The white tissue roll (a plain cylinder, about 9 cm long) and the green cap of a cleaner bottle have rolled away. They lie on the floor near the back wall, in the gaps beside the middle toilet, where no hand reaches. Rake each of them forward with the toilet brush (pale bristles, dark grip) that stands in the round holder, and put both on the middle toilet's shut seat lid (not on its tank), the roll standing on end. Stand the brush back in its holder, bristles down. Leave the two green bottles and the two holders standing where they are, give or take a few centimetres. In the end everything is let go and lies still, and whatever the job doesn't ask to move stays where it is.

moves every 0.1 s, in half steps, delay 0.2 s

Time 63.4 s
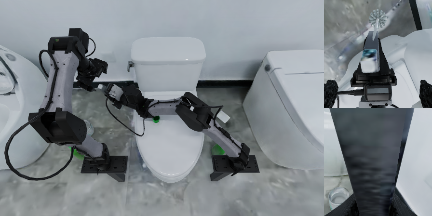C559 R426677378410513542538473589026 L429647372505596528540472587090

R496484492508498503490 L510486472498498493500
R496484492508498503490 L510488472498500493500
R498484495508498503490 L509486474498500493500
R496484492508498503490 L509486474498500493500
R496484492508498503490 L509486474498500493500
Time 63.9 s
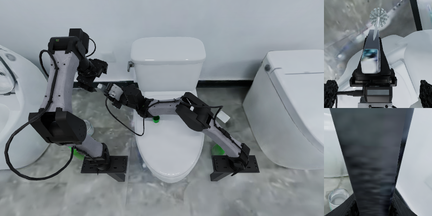C559 R426677378410513542538473589026 L430647371505596528539472588090

R496484492508498503490 L509486474498500493500
R498484495508498503490 L509486474498500493500
R496484492508498503490 L509486474498500493500
R498486495506498502490 L509486474498500493500
R498486495506498502490 L508486477500500494500
R498484495505498504490 L506486483
R498484495505498504490 L501490490
R498484495505498504490 L499496497
R498484495505498504490
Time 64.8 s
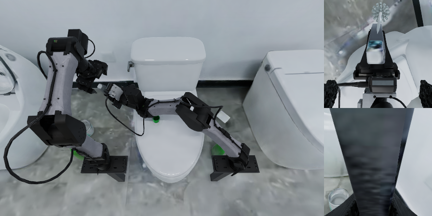C559 R426677378410513542537473589026 L431646368508596527539472588090

R498484495505498504490
R498486495506500502490
R499486497 L497496501
R498486499
R498486499
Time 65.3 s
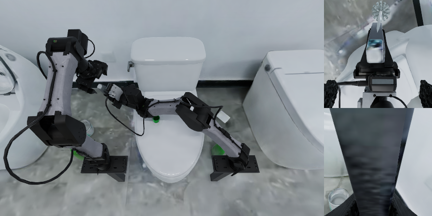C559 R426677378410513541537472589026 L431646368509596527539472588090

R499486497
R501488498
R501488498
R501488498
R501488498
R501488498
R499488497
R501488498
R501490498
R501490498
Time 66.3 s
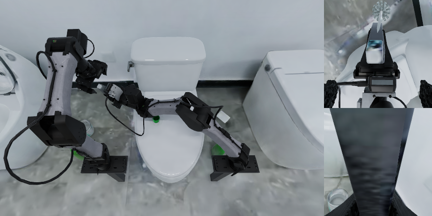C559 R426676378410512542537471588026 L431645368509596527538472588090

R501492498
R501492498
R501492498
R501492498
R501492498
R501492498
R501494498
R501494498
R499494497
R499496497
R499494497
R499494497 L492528510
R499496497 L485556520499502497500
R499496497 L485580526
R499496497 L487588538501506496500
R499496497 L495582547507508498500
R499496497 L496580549510508501500
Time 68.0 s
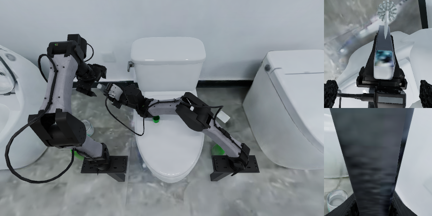C559 R426676378410511542537471588026 L428655369510597523536475590090

R499496497 L498558542510508501500
R501496498 L497538533508506503500
R500496500 L499520527508506503500
R502496501 L500520519504506501500
R502496501 L500522513
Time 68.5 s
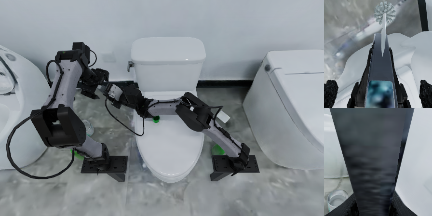C559 R426676378410511541537471588026 L428661373510596527536471589090

R502496501 L501522511
R502496501 L501522509
R502496501 L501522509
R502496501 L501522509
R502496501 L501522509
R502496501 L501522509
L500522506
L500518506
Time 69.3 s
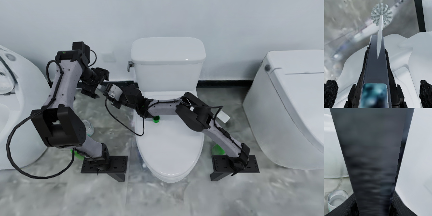C559 R426676378410511541537471588026 L428662374510596528537471588090

L501512504
L501508504
L499508502
L500508500
L500508500
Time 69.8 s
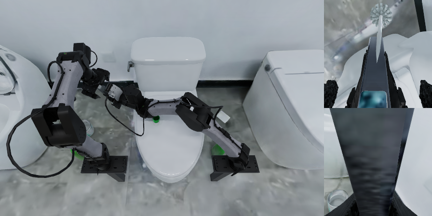C559 R426676378410511541537471588026 L428663375510595528539470587090

L500508500
L500508500
L500508500
L500508500
R500504500 L500506500
R500506500
R499504502
R500504500
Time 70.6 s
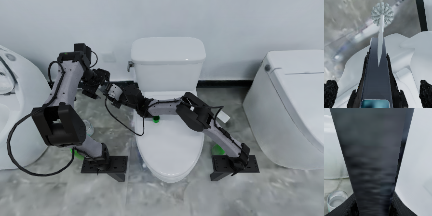C559 R426675378410511541537471588026 L428664375511596527539471588090

R500504500 L500500500500500500460
R499504502 L500500500500500500460
R499504502 L500500500500500500460
R499504502 L500500500500500500460
R499504502 L500500500500500500460
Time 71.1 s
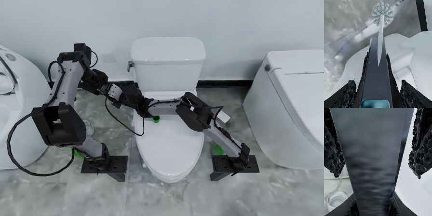C559 R426675378410511542537471588026 L428664375511596527539471588034

R500506500 L502500501500500500475
R500504500 L500498500500500500475
R500504500 L500498500500500500475
R498506499
R498506499
R498504499
R500504500
R498504499
R498504499
R498504499
R498506499
R498506499
R498504499
R498504499
R498504499
R498504499
R499504497500498500540
R499504497500498500540
R498506499498498499540
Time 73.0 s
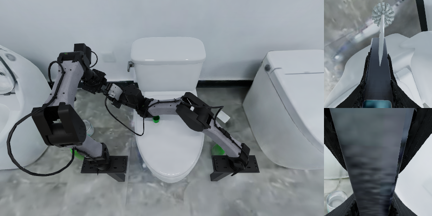C559 R426674378410510542538471588033 L428664375511596527539471588026

R501514498497498497530 L500496500
R500522500496498494525 L500494500
R500524500496498494511 L500494500
R500526500496498494500 L500494500
R500526500494498494500 L500494500
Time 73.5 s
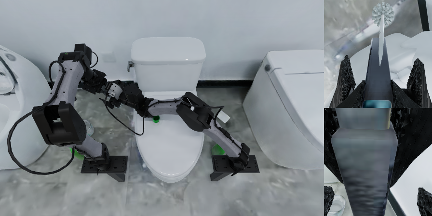C559 R426672378410507542538470587093 L428665375511596525539472588026

R500528500494500492500 L500494500
R500528500494500492500 L500494500
R500528500494500492500 L500494500
R500528500494498492500 L500494500
R499528497494498492500 L500494500
R499528497494498492500 L500494500
R500528500494498492500 L500494500
R500528500494498492500 L500494500
R500528500494498492500 L500494500
R500528500494500492500 L500494500
R500528500494500492500 L500494500
R500528500494500492500 L500496500
R500528500494498492500
R500528500494498492500
R500528500494500492500
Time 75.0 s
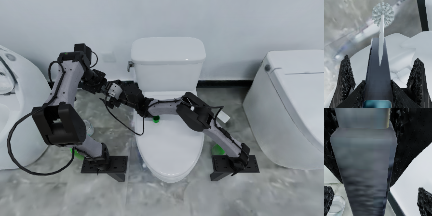C559 R426672378410506542539470587093 L428664374511596526539472588026

R500528500494500492500
R548512478494500492500
R595496457494500492500
R634476442494500494500
R639438446498502506500
R642430462495510509500
R646448476488516504500
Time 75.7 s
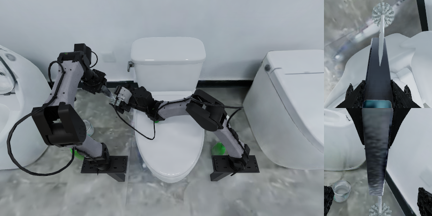C559 R447667368410513542537470588093 L428664374511596526539472588026

R651472497478524497500 L448514484498508512490
R659488518469532492500 L397528467497518522490
R664506533462538487500 L354542450495524532490
R667526532456540481500 L343554440491532537490
R667542530451540477500 L344558444490540543490
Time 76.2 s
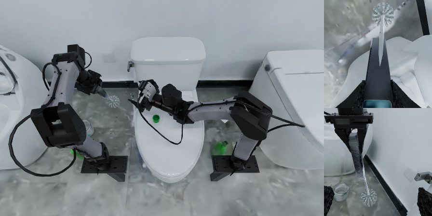C559 R477647365415509552550479584093 L413667369505597525543475587026

R667552526446540471500 L341556452493544544490
R669560524445540470500 L340556456493546546490
R670566522443540470500 L337560459493546546490
R671580520439540468500 L367580469493540540490
R671586520436540470500 L393602480493534533490
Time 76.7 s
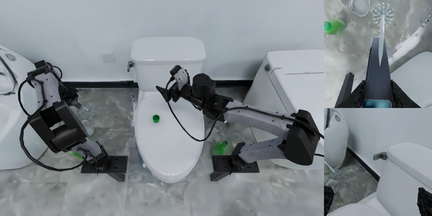C559 R507637370428519567566490574093 L386674358490597523560487579026

R666588521435540473500 L437622493492526523490
R662580520438540479500 L461624502495518515490
R656586520438540483500 L472616507500510513490
R650592520437540487500 L473612510502504513490
R645600520437540491500 L473580510504500512490
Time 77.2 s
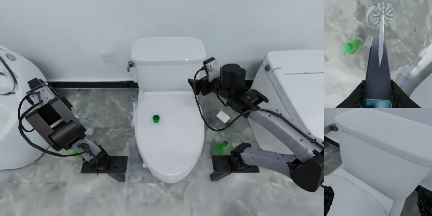C559 R547642379459546579588499547093 L377695354483596523572496569026

R640604523439540494500 L473550510502500511490
R634610529438540496500 L473524510503498510490
R633612531437540498500 L477520507501498509490
R631608530441540499500 L484524499498498506490
R631604530444542502500 L487524495
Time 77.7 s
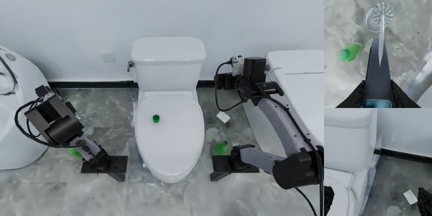C559 R578654387487567573599504513093 L375700356480595526573497568026

R620604526447544507500 L489526494
R612608524448548510500 L489526494495496502490
R598612517450554517500 L489526494495496502490
R590614514450560521500 L489526494495496502490
R580616506453566526500 L489526494
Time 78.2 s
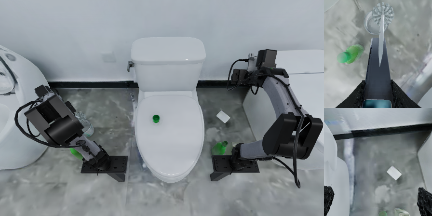C559 R600666396503580560599507487093 L375699356480594526573497568026

R571618503456570529500 L489526494
R557622494457574534500 L492524493
R548624491458576536500 L496518492
R539624486459578539500 L498510495
R534626482460580541500 L499504497
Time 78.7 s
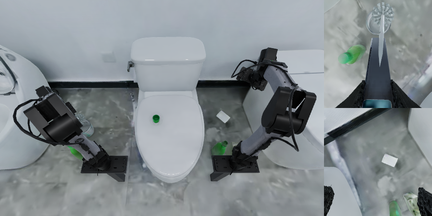C559 R613682402509590543583518446093 L374702355479595524573499569026

R529626478460580541500 L499504497
R524628479462580544500 L501504498
R519630477461580546500 L501504496
R513632475462580548500 L501504496
R509640474462580550500 L501504496
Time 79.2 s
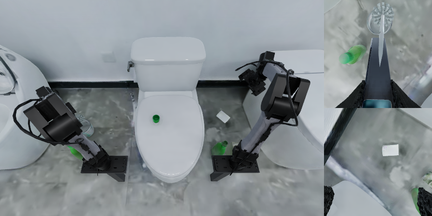C559 R621697406507595531547524415093 L374702355478594524573499569026

R503646472462580550500 L501506496
R499660472463580551500 L501506496
R495672473465580552500 L501504498
R493682477469578548500 L501504498
R493688483472578543500 L501504498
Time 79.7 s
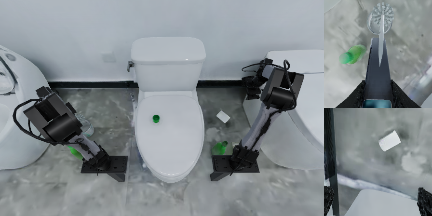C559 R625718408495598520500520402093 L374702355478595524573499569026

R490690486476574538500 L501504498
R487688487479570537500 L501504498
R488688485479568535500 L501504498
R489688483479568535500 L501504498
R488690479479568535500
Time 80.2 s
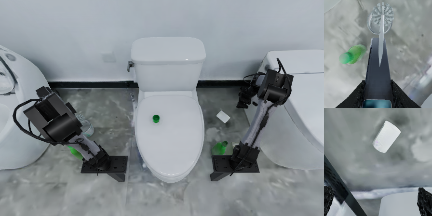C559 R626747413487597520460514409093 L374702355478595524573499569026

R484694473479568535500
R479650461479550531500
R474606451479534524500
R474566447478520520500
R477552450479514518500
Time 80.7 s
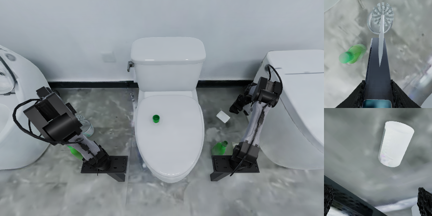C559 R627767416484596524436509424093 L374703355478595524573499569026

R475554445479510518500
R473558438477508518500
R470560433475508517500
R470560433475508517500
R470560433475508517500
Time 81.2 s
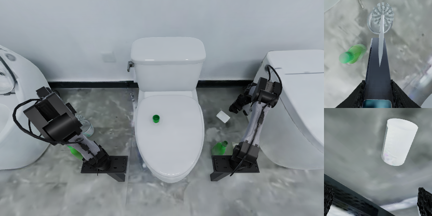C559 R628766418485595526434510425093 L374703355478595524573499569026

R471560431475506517500
R471560431475506517500
R471562431475506517500
R471562431475506517500
R500500500500500500500
hold
R498504495
R496508482492502504500
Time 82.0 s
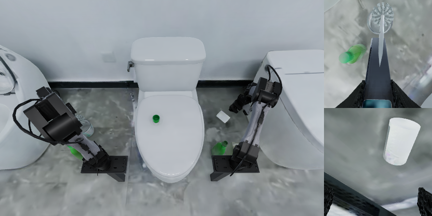C559 R629766420486595530434513426093 L374703355478595524573499569026

R494512475490502505500
R485532452482504511500
R470562416468506521500
R461576398460508524500
R460574402462508523500
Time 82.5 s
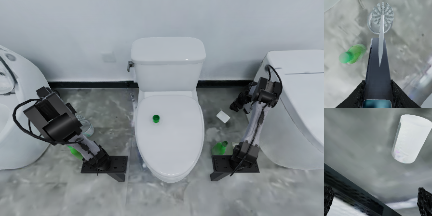C559 R630765422487594532434516426093 L374703355478595524573499569026

R460572406464506524500
R462570409465506522500
R462570409465506522500
R463570411465506522500
R463570411468506521500
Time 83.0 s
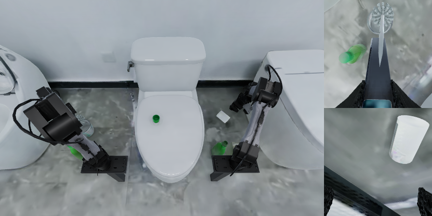C559 R629765421487594530434514426093 L374703355478595524573499569026

R462570413468506521500
R464570414468506521500
R464568414468506521500
R464568414468506521500
R464570414468506521500
R464568414468506521500
R464568414468506521500
R464570414468506521500
R464570414468506521500
R464568414468506521500
R500500500500500500500
hold
R498504493
R498508482492502504500
R494512475490502505500
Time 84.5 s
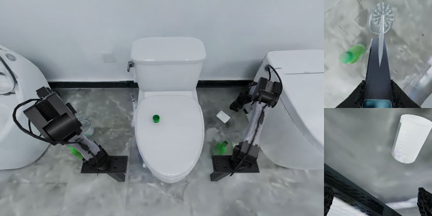C559 R630764423488593533434518427093 L374703355478595524573499569026

R470554414466506518500
R446592355445510532500
R438604337437512535500
R430612328434510539500
R436606343442510535500
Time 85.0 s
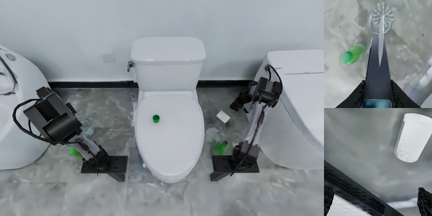C559 R629765420486595529434513426093 L374703355478595524573499569026

R441598359449510531500
R454568400462508523500
R465546431475504517500
R465546431475504517500
R465546431475504517500
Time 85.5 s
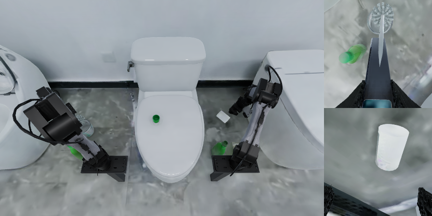C559 R628769415483596523432506427093 L374703355478595524573499569026

R465548431475504517500
R465548431475504517500
R467548430475504517500
R467548430475506517500
R467548430475504517500
R465548431475504517500
R465548431475504517500
R465548431475504517500
R465548429475504517500
R465548429475504517500
R466546431475504517500
R468544434476504515500
R467544436476504515500
R468544434476504515500
R468544434476504515500
R468544434476504515500
R468544434476504515500
R468544434476504515500
R471542437476504515500
R475538445479504512500
R481526457484504509500
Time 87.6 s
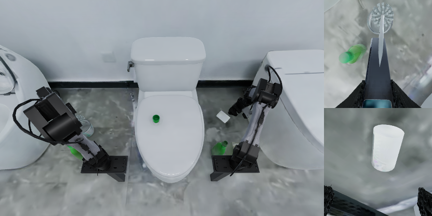C559 R626771412480596520432501427093 L374703355478595524573499569026

R488514473489502507500
R492508480492502506500
R494508481492502504500
R494508481492502504500
R493508483492502504500
R494508481492502504500
R494508481492502504500
R494508481492500504500
R493508483492500504500
R494508481492500504500
R494508481492500504500
R497506490495500502500
R501504504500500500500
R502502511503498499500
R503502510
R503502510
R503502510
R503502510
R505502510
R506502508
R504502508
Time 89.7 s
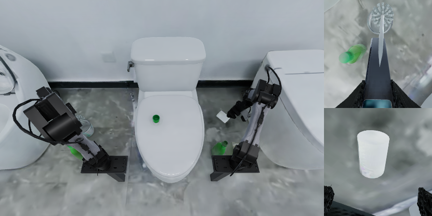C559 R624773409478596516431497428093 L374703355478595524573499569026

R501504504
R501504504
R501504504
R501504504
R501504503
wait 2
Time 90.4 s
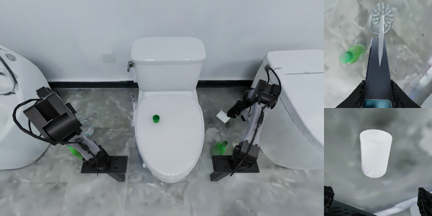C559 R625773409479596517431497428093 L374703355478595524573499569026

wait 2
R497534509 L485508499503500503490
R492570518 L471518498505500504490
R485598518 L473530499505502504490
R479606512 L484534503503504503490
R475596512 L498534506503508503490
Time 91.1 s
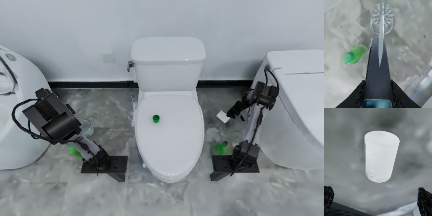C559 R626782412479596518431498427093 L371705353477595523570500571026

R480582521 L504534508502508501490
R485562518 L520526490494506492490
R487552513 L536518474485506482490
R489538502 L539510471479506476490
R488530498 L541506472472506469490
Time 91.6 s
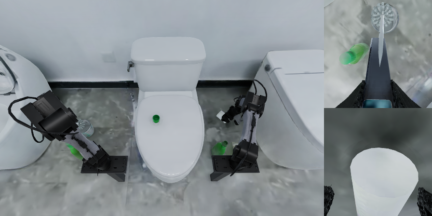C559 R623801415479596520432500427093 L372712352480596521571499571026

R486518491493500502500 L523494489466506463490
R487508489493500502500 L507482504461504459490
R487500489493500502500 L494476517461504459490
R488498492493500502500 L491472520461504459490
R488498492493500502500 L495478521461504459490
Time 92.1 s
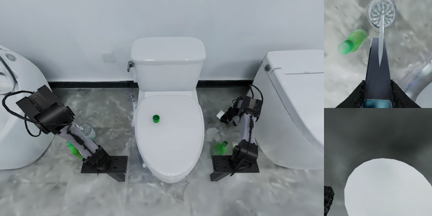C559 R623805415479596520432501427093 L368711355494600508571498571026

R490498492493500502500 L497486522459504459490
R490500492493500502500 L502490520457504458490
R490500492493502502500 L507488515454504455490
R489502490493500502500 L492498529476502479490
R487502487493500502500 L477508543499502502490
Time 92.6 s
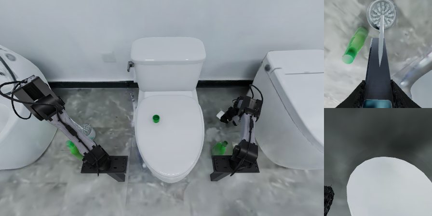C559 R623804416479596520432501427093 L356711367510599493571498570026

R487502487493500502500 L493504525502502505490
R487502487493500502500 L498498518
R487502487493500502500 L504496514
R487502487493502502500 L510496508
R487502487493502502500 L513496505
